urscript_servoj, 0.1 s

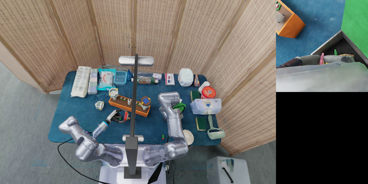R joints 108 -74 -33 -109 64 34 11, 362 -291 93, 35 52 -78, 41 -83 -37, 5, tips -8 104 108, -23 119 132, -28 82 85, -45 82 78, -63 85 72. L joints -39 -93 15 -90 75 81 -50, 310 71 141, -6 -99 11, 99 -8 -12, 73, tips -2 79 135, 12 145 149, 16 84 79, 34 89 74, 51 88 66. Camera -188 -7 1331, 52 -1 -85, 2 -100 3
servoj([1.8773, -1.2901, -0.5788, -1.9002, 1.1220, 0.5898, 0.1913]) # right
rq_move(243) # right
set_thumb([-0.008, 0.104, 0.108]) # right
set_index([-0.023, 0.119, 0.132]) # right
set_middle([-0.028, 0.082, 0.085]) # right
set_ring([-0.045, 0.082, 0.078]) # right
set_little([-0.063, 0.085, 0.072]) # right
servoj([-0.6857, -1.6253, 0.2661, -1.5749, 1.3130, 1.4109, -0.8735]) # left
rq_move(74) # left
set_thumb([-0.002, 0.079, 0.135]) # left
set_index([0.012, 0.145, 0.149]) # left
set_middle([0.016, 0.084, 0.079]) # left
set_ring([0.034, 0.089, 0.074]) # left
set_little([0.051, 0.088, 0.066]) # left

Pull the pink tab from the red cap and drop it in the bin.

servoj([1.9222, -1.3709, -0.6018, -1.8392, 1.2812, 0.6175, 0.1185]) # right
rq_move(255) # right
set_thumb([-0.009, 0.104, 0.109]) # right
set_little([-0.063, 0.085, 0.073]) # right
rq_move(188) # left
set_thumb([-0.002, 0.079, 0.136]) # left
